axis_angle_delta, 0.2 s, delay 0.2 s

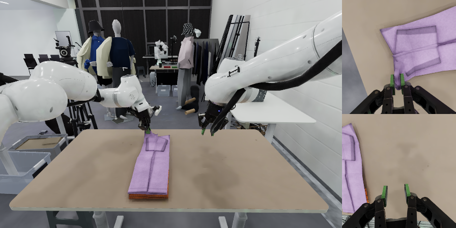R 531 -193 166, 17 17 -97, 1 -98 -18, 36. L 718 121 70, 10 -22 -97, -97 20 -14, 12. Camera -158 -32 563, 92 2 -40, 1 -100 -1

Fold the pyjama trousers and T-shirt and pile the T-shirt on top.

right position: 0.0 0.0 0.0; gripper: 3.6
left position: -4.0 0.1 8.6; rotation: 0.70 -0.03 0.71 9.2; gripper: 0.0
